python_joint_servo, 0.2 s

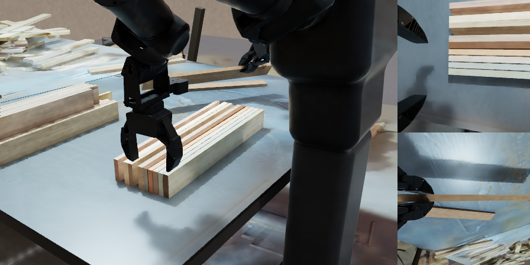R joints -4 -96 29 -117 -32 27 4, 479 -458 125, 69 1 -72, 66 -40 63, 14. L joints 30 114 11 -147 47 57 -27, 259 308 89, -1 0 -100, -100 -7 1, 94. Camera -306 910 533, 54 -74 -39, -81 -59 0
right.servo_j([-0.078, -1.680, 0.509, -2.039, -0.553, 0.470, 0.077])
right.gripper.move(0.014)
left.servo_j([0.525, 1.983, 0.195, -2.561, 0.827, 0.990, -0.468])
left.gripper.move(0.094)

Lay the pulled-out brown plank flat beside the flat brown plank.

right.servo_j([-0.072, -1.628, 0.513, -2.007, -0.518, 0.499, 0.011])
right.gripper.move(0.000)
